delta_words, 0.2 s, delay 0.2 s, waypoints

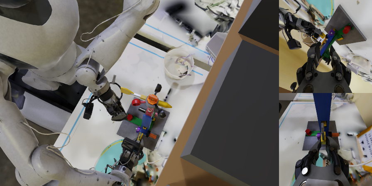R -4 1099 120, 39 40 83, 90 1 -43, 14. L -74 1024 214, 46 72 -52, 0 59 81, 27. Camera 1199, 0 96 29, 100 0 0

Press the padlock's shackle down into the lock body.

R right 7 away 11 tipaway 1 tipright 1 close 14 L right 0 tipaway 0 open 1
